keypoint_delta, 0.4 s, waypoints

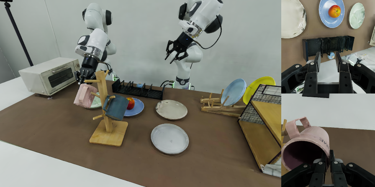R -292 307 573, -19 66 -72, -97 -4 23, 9. L 166 220 765, -53 84 12, -82 -54 19, 34. Camera 529, 0 51 86, 100 0 0

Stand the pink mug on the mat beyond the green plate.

R421508471519568604535570600 L500500500504502499497497501
